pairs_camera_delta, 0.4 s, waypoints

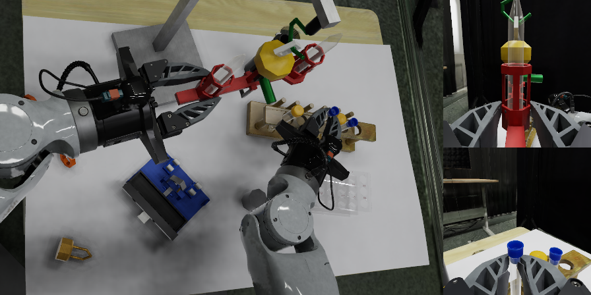R 190 -54 975, 44 -70 56, 78 61 15, 12. L -20 -76 706, 87 -26 43, 34 93 -11, 29. Camera 924, 37 -24 -90

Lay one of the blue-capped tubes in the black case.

R: position x=+20 y=-12 z=-51 rotation rx=+0.1 ry=+0.1 rz=+0.1 grip=-12 | L: position x=+0 y=+0 z=+0 grip=-28
